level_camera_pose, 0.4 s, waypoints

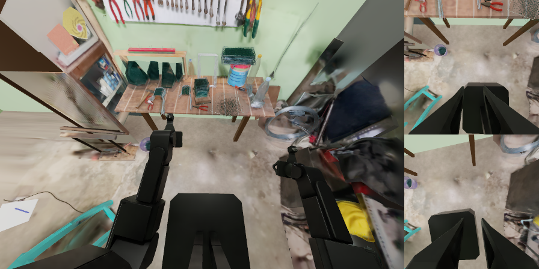R 378 610 163, -1 92 40, 99 7 -15, 33. L -135 510 269, -1 89 45, 100 1 -1, 36. Base. Camera 733, -1 86 50, 100 1 0
R595653291499592540599507485033 L466627317499589545600501499036 B500500500

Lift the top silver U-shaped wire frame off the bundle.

R595652291499591541599508485033 L466628317499589545600501500036 B520500500
